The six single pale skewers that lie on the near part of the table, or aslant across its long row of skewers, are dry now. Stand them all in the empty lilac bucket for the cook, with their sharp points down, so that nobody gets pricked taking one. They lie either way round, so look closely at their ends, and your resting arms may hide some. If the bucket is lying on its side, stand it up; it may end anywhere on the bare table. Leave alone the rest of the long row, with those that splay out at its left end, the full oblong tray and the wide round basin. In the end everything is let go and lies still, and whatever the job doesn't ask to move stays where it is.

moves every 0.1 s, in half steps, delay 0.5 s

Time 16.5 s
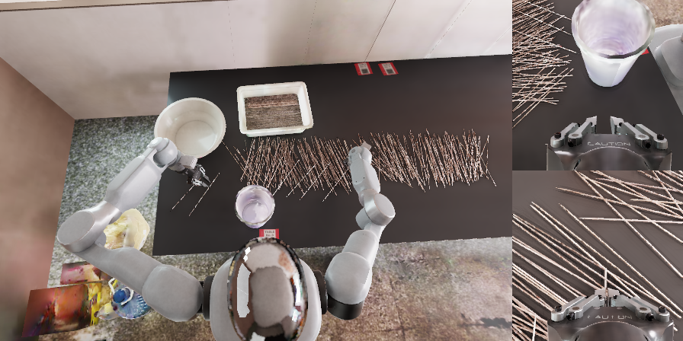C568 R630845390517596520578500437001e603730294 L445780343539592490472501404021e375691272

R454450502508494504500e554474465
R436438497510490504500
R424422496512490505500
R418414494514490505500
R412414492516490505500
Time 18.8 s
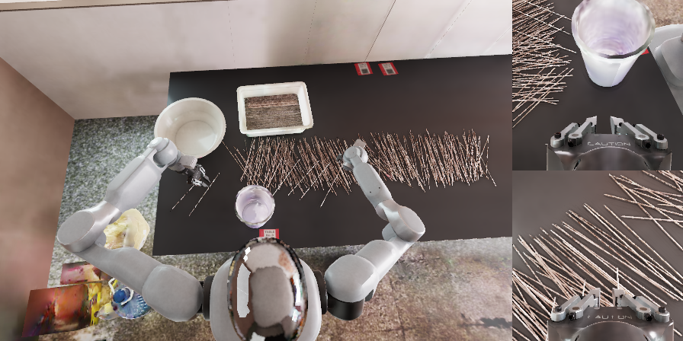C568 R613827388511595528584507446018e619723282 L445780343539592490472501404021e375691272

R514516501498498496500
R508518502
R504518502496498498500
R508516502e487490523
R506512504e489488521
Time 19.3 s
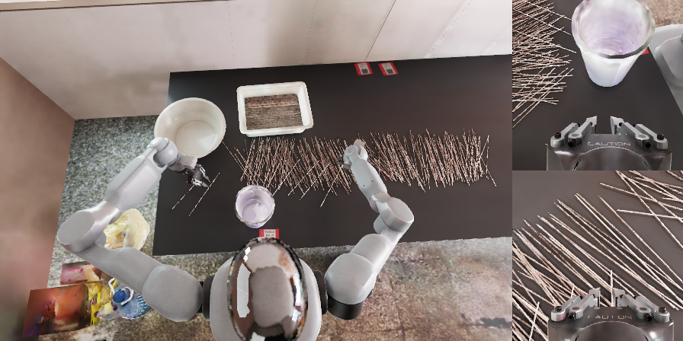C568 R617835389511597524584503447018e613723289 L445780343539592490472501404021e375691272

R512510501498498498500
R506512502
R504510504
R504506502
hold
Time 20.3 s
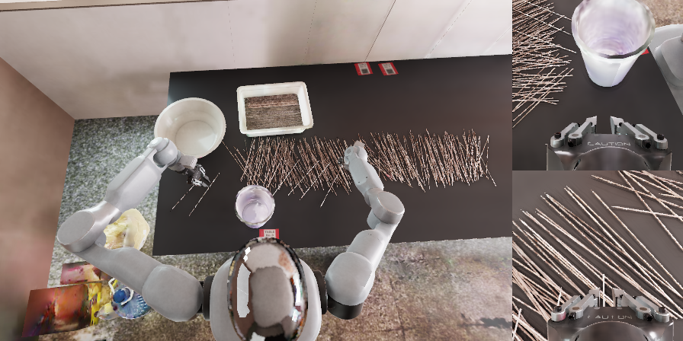C568 R620842389512597521585501448018e608724294 L445780343539592490472501404021e375691272

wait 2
R498504500498500498500
R498508500498498496500
R496512502
R500512500
R502510500
R502508498
R502508498e498490508
R502510498e498488510
R506506502
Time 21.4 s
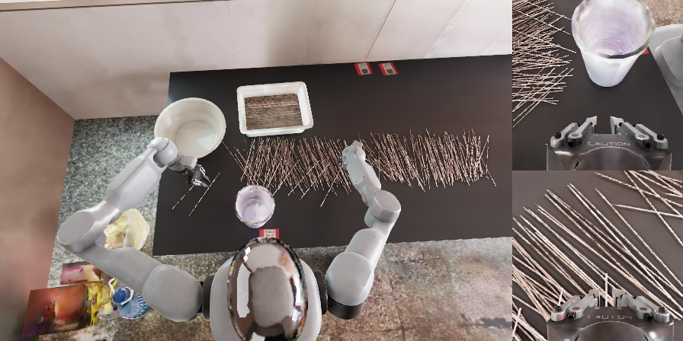C568 R619843390513597520586499449018e606724296 L445780343539592490472501404021e375691272

R502508498
R500500500
hold
hold
hold
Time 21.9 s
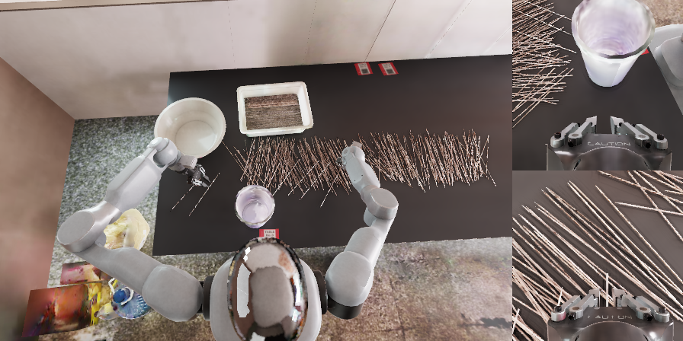C568 R619845390513597521586499449018e605723297 L445780343539592490472501404021e375691272

R500506500500500500490
R500510500500500500490
R498510498500500500484
R496510496500500500489
R494508496
R494508496
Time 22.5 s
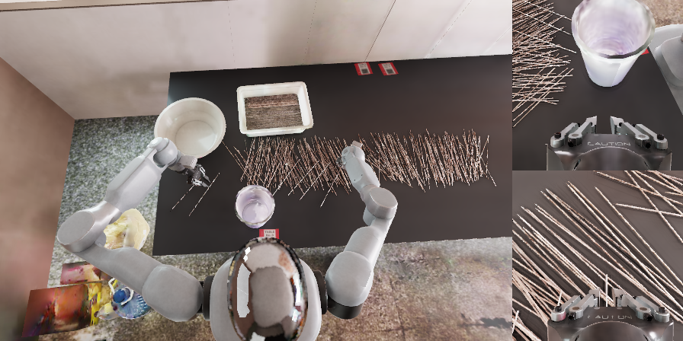C568 R619845391514597521586499449016e605723298 L445780343539592490472501404021e375691272

R496508496
R496508496
R494508494
R494508494
R496508494
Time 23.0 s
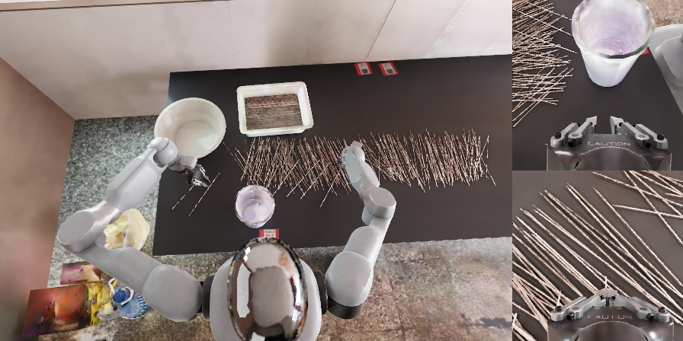C568 R620845391514597521586498449001e604723298 L445780343539592490472501404021e375691272

R496508494
R496508494
R496508494
R496492494
R496478494
R498460498
R496448504
R494466506
R494488504
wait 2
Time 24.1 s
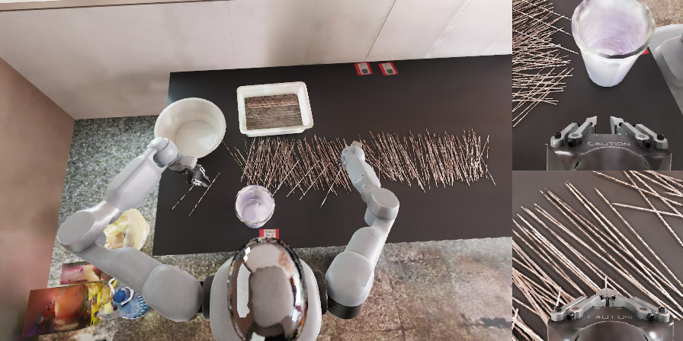C568 R620842390515597520586498449001e607722297 L445780343539592490472501404021e375691272

hold
hold
R486484499502498502500 L494516508498492500500
R472468497504498504500 L489532519498484502500
R458452498508496504500 L483550525496476504500
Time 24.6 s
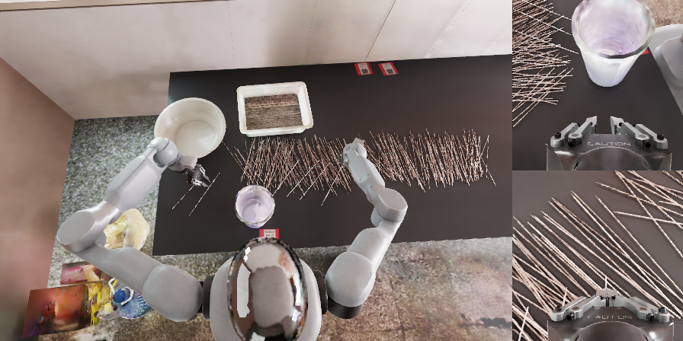C568 R619837390514597521586498449001e612719294 L445780343539592490472501404021e375691272

R450444500510496504500 L485554527496474504500
R446442499510496506500 L483556527496474506500
R446442499510496506500 L483554527496476506500
R450442496512496503500e531468477 L485550527496476504500
R448442496512496503500e529468479 L483550525496476504500
R450442492510494504500 L485550525496476504500
R450442492510494504500 L487548523496478504500
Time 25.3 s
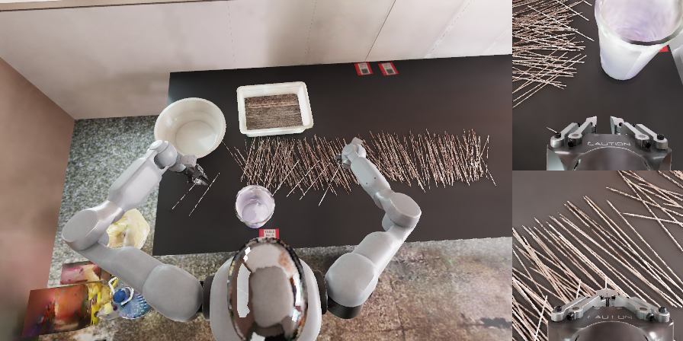C568 R610826389511596527587504451001e619714289 L441791349537593496493498400021e376694274

R452440494510496504500 L485546523498478504500
R450440494512498503500 L485544525498478504500
R452440494512498503500 L487542523498480504500
R451442490510496504500 L489540523498480504500
R452440492512496503500 L489538521498480504500
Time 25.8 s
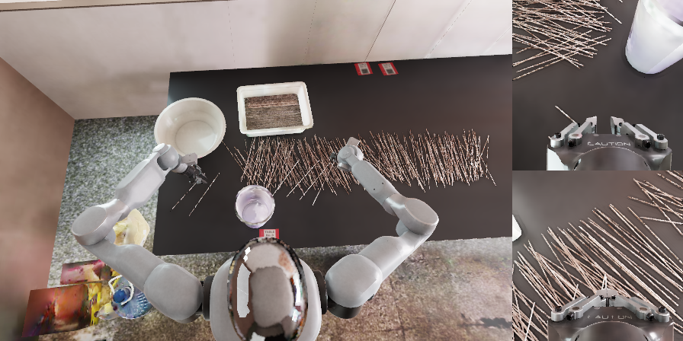C568 R599812387508593536588510454001e626708283 L437803355534594501514495401021e378699277

R451440490512496503500 L489538521498482504500
R451442490512496503500 L491536520498482504500
R454440492512498503500e509500482 L489534521498482504500
R455440490512498501500e507504484 L491532518498484504500
R453444488512496503500 L491532518498484504500
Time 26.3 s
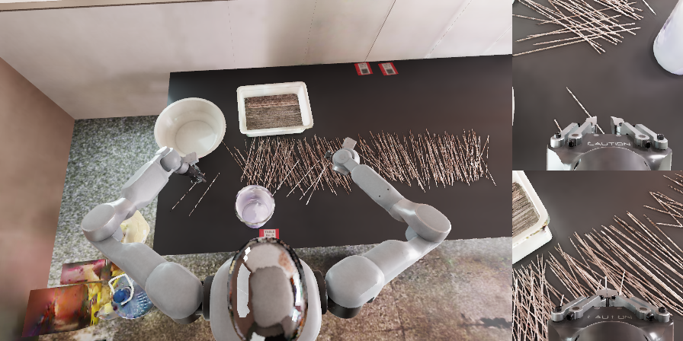C568 R588798385505589544589517457001e630704278 L432814361530595505533495406021e381704279

R451446486512496503500 L493532516498484504500
R455444486512498503500 L491530516500484504500
R453442486512498503500 L493528516500486504500
R455440490512498503500 L493526514498486502500
R453440488514496503500 L495524516498486502500
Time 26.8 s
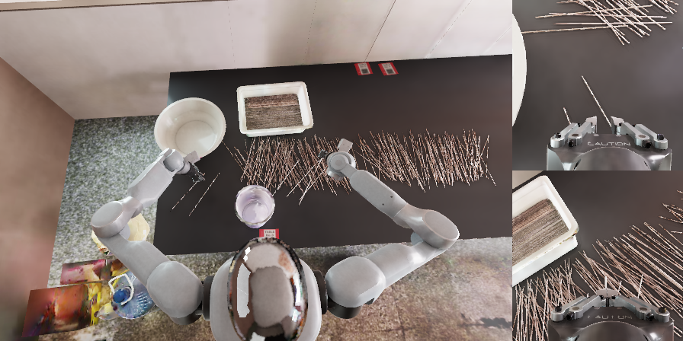C568 R578785383502585553589523460001e633703274 L429822365525596508546495411021e384708282

R453440488514496503500 L493524514500486504500
R453442486514498503500 L497524512500488504500e515500517
R453442488514498503500 L497524512498490502500e515498521
R451444484514496503500 L491520514498492504500
R449442486516496505500e496514500 L491520512500490504500
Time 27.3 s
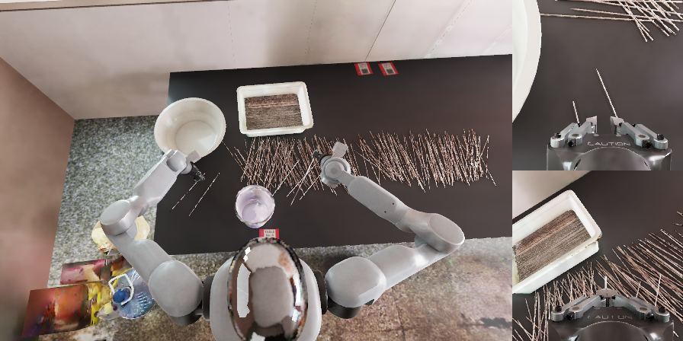C568 R566770379498578562589530465001e634701272 L426830369520597510559496419021e388713284

R447446484516498505500e494518502 L496520508500490502500
R447454480516498505500 L498518508500490502500
R443456479518496503500 L499514512500492502500e515496519
R443458477520496503500 L498514510498492502500e515492521
R437466471520494503500 L494514510500494504500
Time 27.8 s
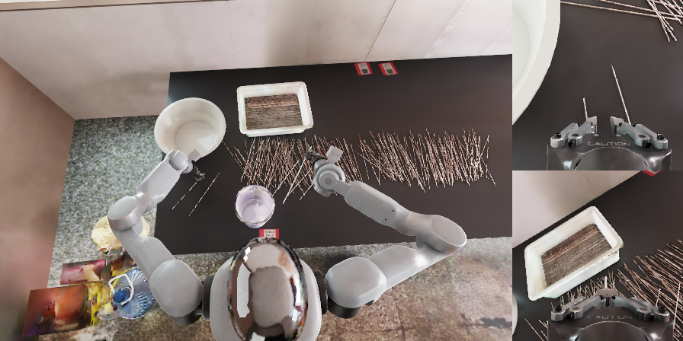C568 R556757376495571570589535470001e634700271 L424835372516598512566498425021e391714288

R436472469520494501500 L496514508500494502500
R434490465520492499500 L498514506498494500500
R434506463520490499500 L498510510500494500500e515494517
R442530459516490497500e478552503 L500508508500494502500e513490517
R448544458514488495500e478554497 L496508506
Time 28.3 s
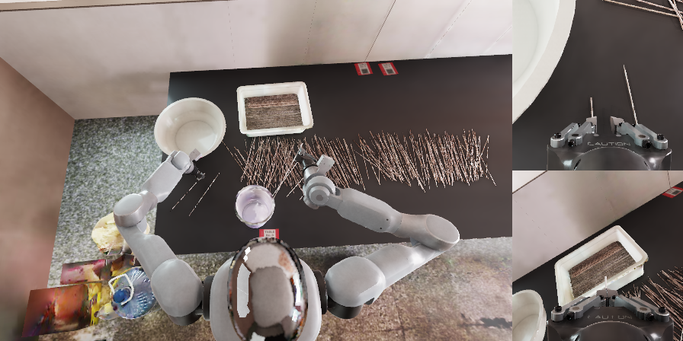C568 R542744371492555583588543480001e631705274 L422839375513598513572500431021e395715290

R452556458512488493500 L500508506500498502500
R456558460512490491500 L498508506
R460560464510490492500 L502508504500496500500
R462562464510490492500 L504506504e513490515
R464560466510490492500e479550483 L504504504e511484518
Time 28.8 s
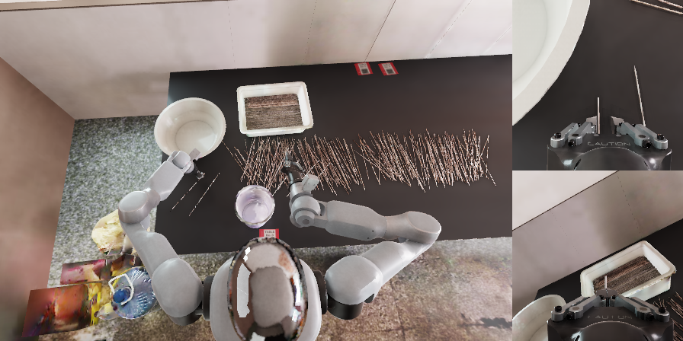C568 R527744364486539591590542496001e626714277 L421842376511599513576500435021e397716293

R464564464510490492500e479552477 L498502504498500502500
R466564466510492492500 L500502502
R466566466510492492500 L502502502
R481542481506494494500
R485538485504496494500 L504500502e505484512
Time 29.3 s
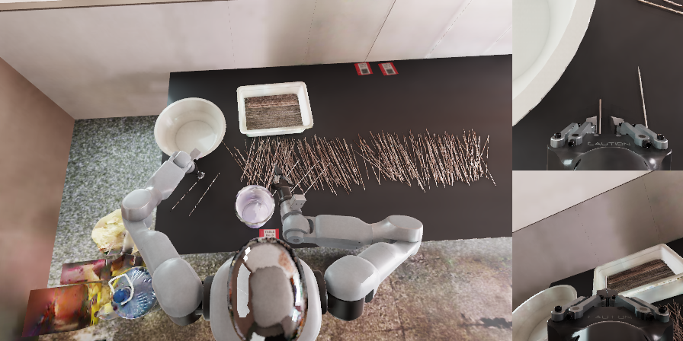C568 R517756355479529594593535510001e622725276 L421844377510598514577501437021e399715295

R483532485510494494500e487528481 L506500502e507482514
R481542479508494494500e487530475
R493530488
R490520492504498498500
R490516492506496496500
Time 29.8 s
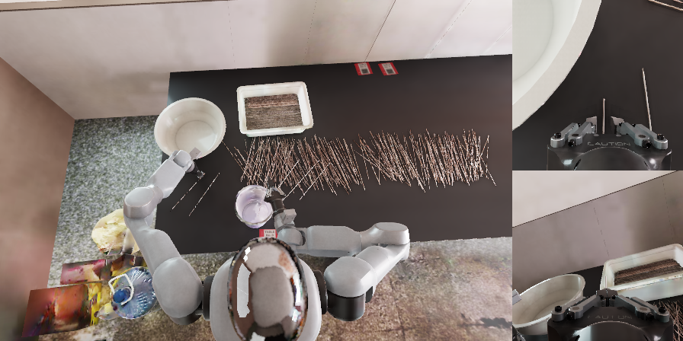C568 R510767349475521594594528519001e617734272 L421844378511599513578500438021e400714296

R492522490504496496500 Le507478514
R494516492 Le507478516
R492516492502498498500 L496500500
R492512492
R494514494502498498500e495512486
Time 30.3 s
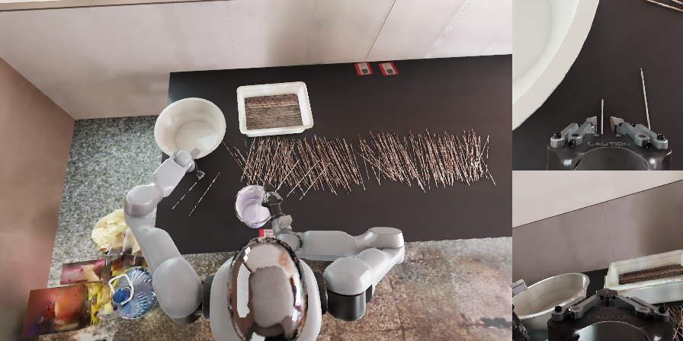C568 R507773346473518595595523523001e615738270 L421844378510599513578500437021e401713298

R494512494504498498500e497512484
R498510496 Le509480514
R498506498 Le509480514
L496500500
hold
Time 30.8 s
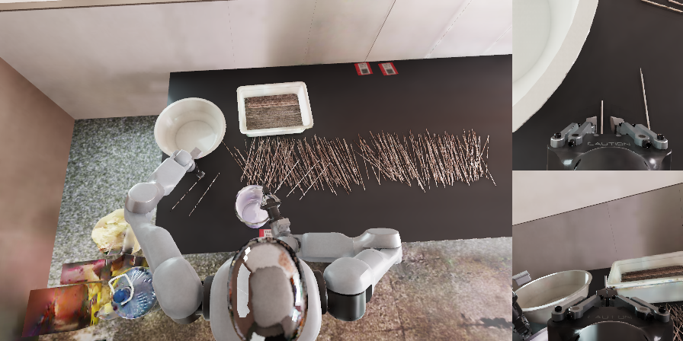C568 R505776344471516594594520526001e614740269 L421844378510599513578500437021e402710299

hold
hold
hold
hold
hold
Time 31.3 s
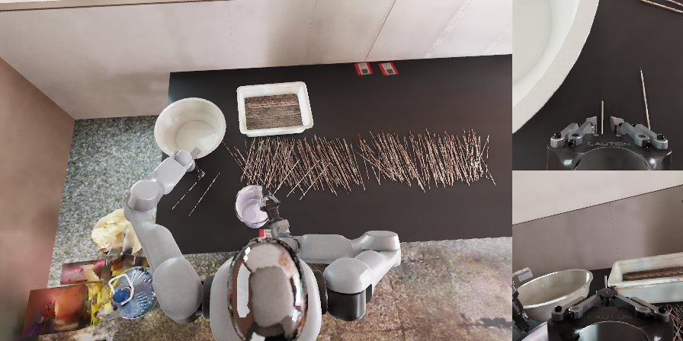C568 R504778343471515594595519527001e613741267 L421844378510599513577501437021e403709301

hold
L500506500502498502500
L500512502
L504510496
L502510498
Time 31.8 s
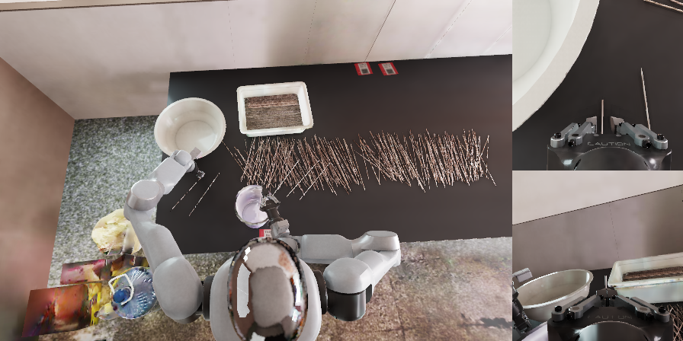C568 R504778343471515594595519527001e613741267 L421844378510599513578500437021e403708301

L500510502e517498511
L502512500e517498513
L498508498
L498506500
L500506498
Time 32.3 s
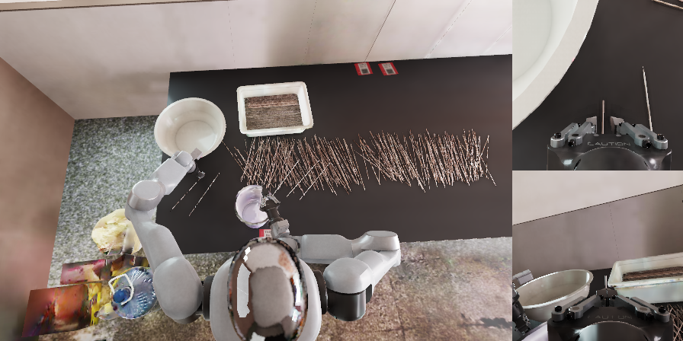C568 R504778343471515594595519527001e613741267 L420846378509599514578502438021e404709301

L500508496
L500508496e512498509
L500500500
L500500500500500500500
hold
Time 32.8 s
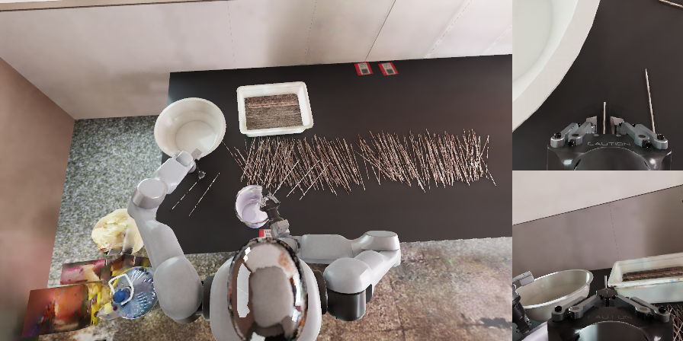C568 R504778343471515594595519527001e613741267 L421847379509599514578502438021e406709303

hold
L500506498500500500489
L500510498500500500489
L498510498500500500483
L498510496500500500488
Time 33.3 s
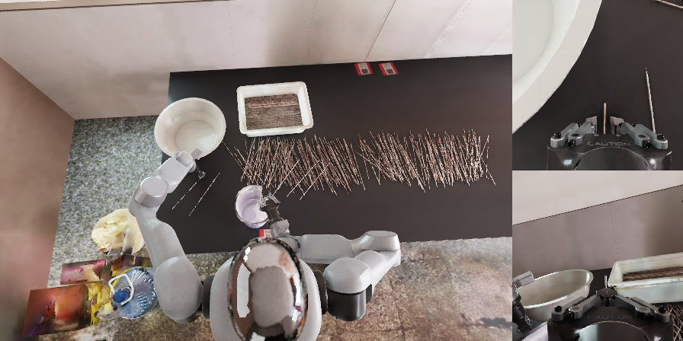C568 R504778343471515594595519527001e613741267 L421847379510598515578502438021e407709304

L498506494498500500495
L500506494
L500482494
L500460492
L514434499506496496500
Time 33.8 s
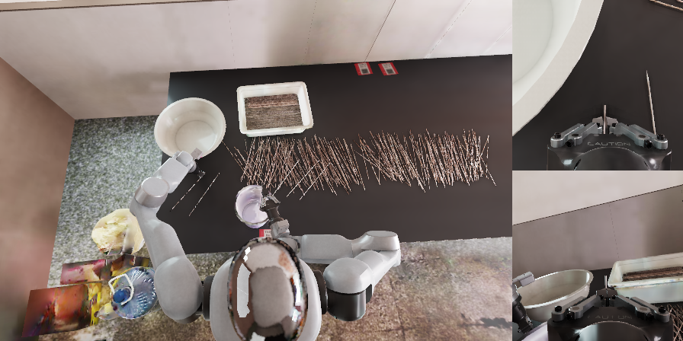C568 R504778343471515594595519527001e613741267 L421848380510598515579502438001e407708304

L532428496510494490500
L554416489511494483500
L560404491515492481500
L562394491517490481500
L563396487517492483500e448446450
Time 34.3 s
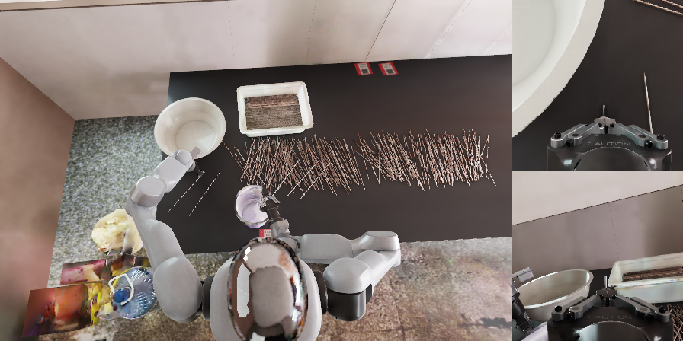C568 R504778343471515594595519527001e613741267 L421840380510598517580503440001e402703302

L546438490510498490500e475466475
L522484489
L502506490
L500502496
hold
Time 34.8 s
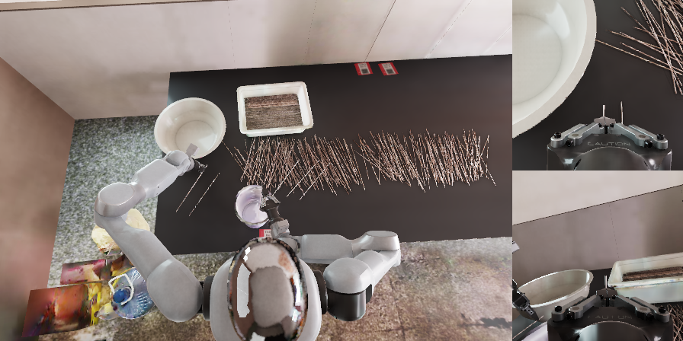C568 R504778343471515594595519527001e613741267 L431819380520593530584500446001e389692293

hold
hold
R500498500500500500519 L508482498504496498500
R502498498500500500519 L516464497508494496500
R510486490488500503516 L530444497512494493500
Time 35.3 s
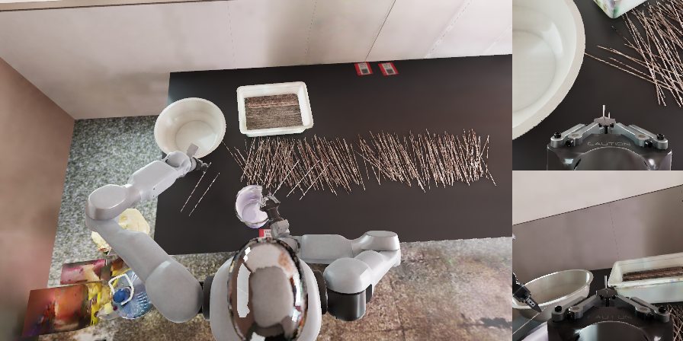C568 R504778343471515594595519527001e613741267 L436814379523592533584498446001e386688289

R519474481476502503505 L534434496514494495500
R532464496472504505500 L538432494514496493500
R545468514470508505500 L540432494514496493500
R554478531474510503500 L534434494512494493500e485478475
R552486540478512503500e526468495 L536434492514494493500e485480475
R554498545482512501500e520476493 L532434492514494495500
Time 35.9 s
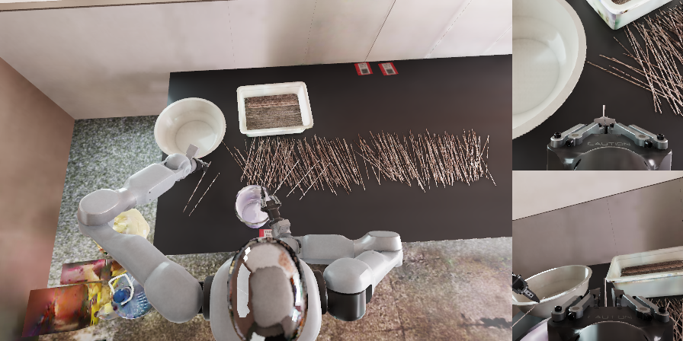C568 R507777341471524593595522524019e616738267 L438805379522589541587501451001e382685285

R552504544482512499500 L535438488512494493500
R552510546482512499500 L536430494514496493500
R550510548484512499500 L534432492514496493500
R552520546486512499500 L532432492514494493500
R548526544484512499500 L532432490514494493500
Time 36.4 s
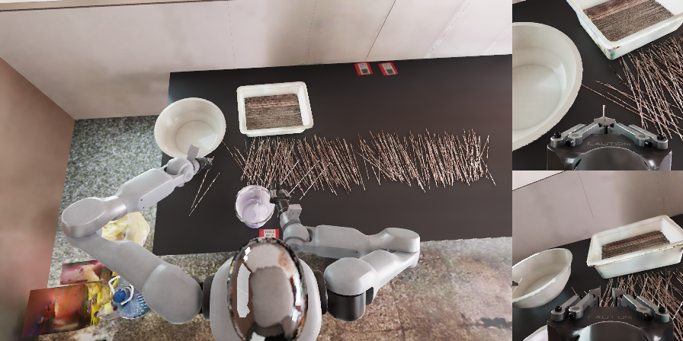C568 R519775348478545587595529508019e623729267 L445789377523582552590502457001e377681277

R548534542484512497500 L534432490514496493500
R544530544486512497500 L534432490514496493500e489510478
R542538538484510499500 L532432490514494493500e491514478
R542536538484510499500e492510504 L531434488514494491500
R542540538484512499500e488514505 L535434488514496491500
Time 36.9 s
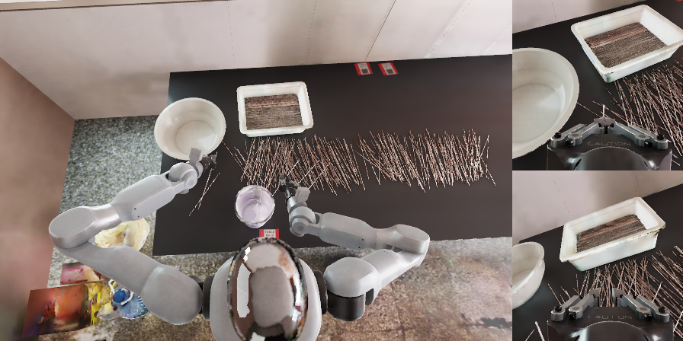C568 R531781357487560579595529493019e626725269 L452772376523574563593503462001e374680271

R540544534484512499500 L533436488514496491500
R542544532484510499500 L535434488514496489500
R540540534484510499500 L535436486512494489500
R538540534484510499500 L539438484513494487500
R538540534486512499500 L543440482513496485500e500518502
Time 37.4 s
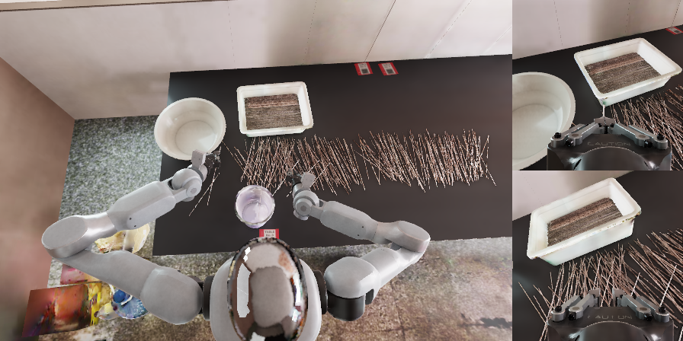C568 R541791367495571570594527480019e624725271 L459755374524564573595502468001e372680267

R540540534486512499500 L551450478511494483500e505522512
R539540530484510499500 L553452479509492480500
R539538530486510499500 L565464473507494476500
R539538530486510499500e477518515 L563470471507492474500
R537540528484510499500e475518517 L560490463511494479500
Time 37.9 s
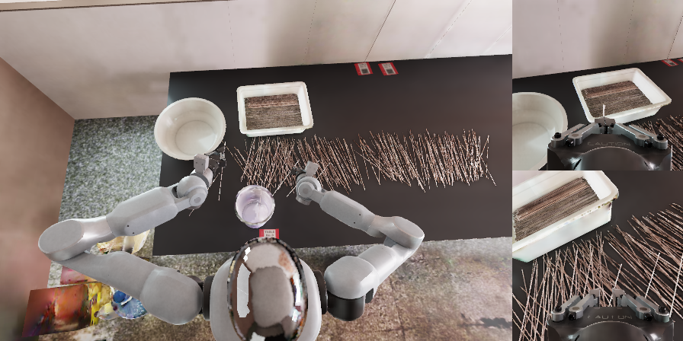C568 R550802374501581559592522468019e621727275 L468740371525553581596496473001e372681267

R539542526484512499500 L556500459519498487500
R539540526486510499500 L546528454520502495500e524558533
R537538528486510501500 L538542454520504499500e521564525
R537538526486510501500 L526554459518502501500
R537536526488510501500 L522560461516502503500
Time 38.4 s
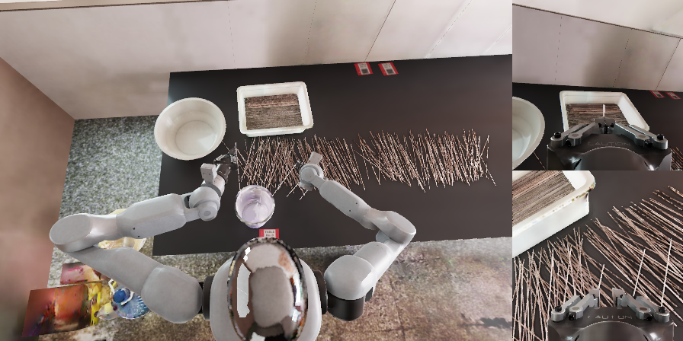C568 R558812380505587549590518459019e616730279 L479731366527541587596480480001e375685272

R537534526488510501500 L514566465510502504500
R535534524486510501500 L510568467506502502500e509560488
R535534524488510501500 L507566470e505560478
R537534522488510501500 L503568474
R537532518488510501500 L505564476500502500500
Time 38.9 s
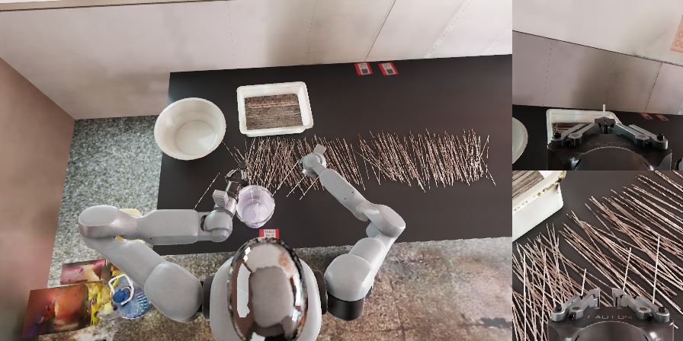C568 R567823386509593535585511449019e609732286 L489738355528520594595482475001e380700279

R535530520490510500500 L505568474
R533530518490508500500 L505568474e504554466
R533528516490508500500 L505566476e504560458
R523516511494506498500 L498540490
R518512507496506498500 L500530494
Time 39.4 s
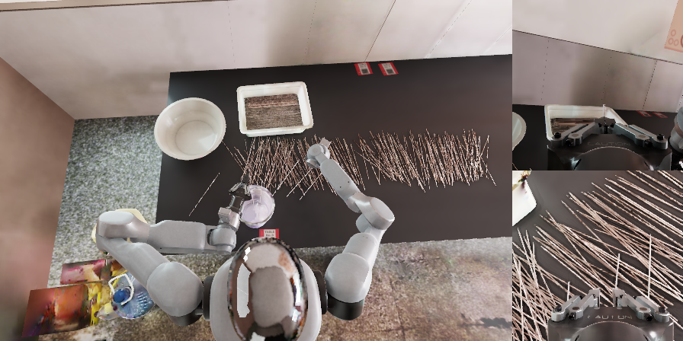C568 R575832391510597524581506441019e601733293 L491755348530517594595483473001e383713277

R516514507494504500500 L506532490
R518512507494504500500 L503544486500502500500e503532472
R516506505 L502528492e498526468
R510504504 L496522496
R506504504498502500500 L500514496
